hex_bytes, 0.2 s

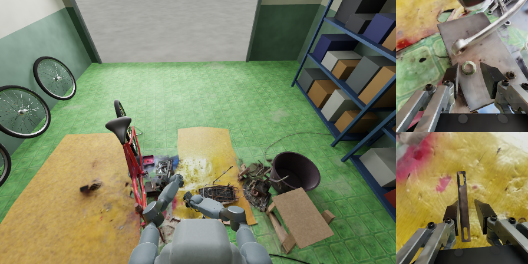R -103 1530 551, -28 91 30, 74 0 68, 25. L -375 1426 648, -67 73 15, 22 0 97, 32. Camera 1548, -1 74 67, 100 1 0

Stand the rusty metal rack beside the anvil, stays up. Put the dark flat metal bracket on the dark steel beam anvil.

81080A7208288137D8BCD842808777800800800AD9
